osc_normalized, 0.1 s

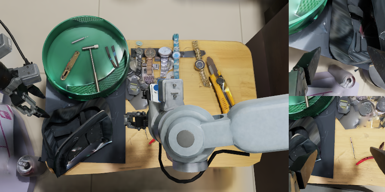R 286 -71 151, 26 16 -95, 9 -99 -14, 80. L 322 192 90, -23 -48 -84, -85 -32 42, 69. Camera 153 1 914, 24 -10 -97, -1 -100 9

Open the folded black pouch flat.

[-0.010, 0.007, -0.004, 0.006, 0.008, -0.002, -0.59, -0.001, -0.008, -0.017, 0.029, 0.003, -0.017, -0.34]
